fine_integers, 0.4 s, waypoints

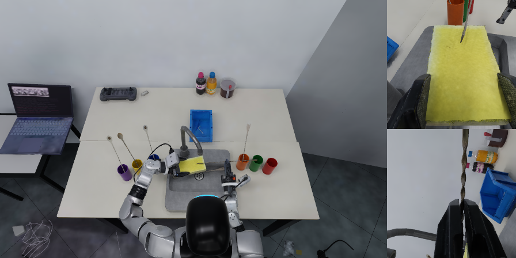R 336 -107 170, 99 4 15, 15 -16 -98, 5. L 326 68 139, 21 -89 -39, -97 -23 0, 58. Camera -86 32 1086, 54 1 -84, 0 -100 -1
33558,-10735,17027,-12233,9998,-13744,454,32629,6835,13891,17048,-13413,11256,5842

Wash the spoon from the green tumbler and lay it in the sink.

31863,-11201,20645,-13551,5410,-16467,0,31650,9789,11727,17033,-13378,11346,3491
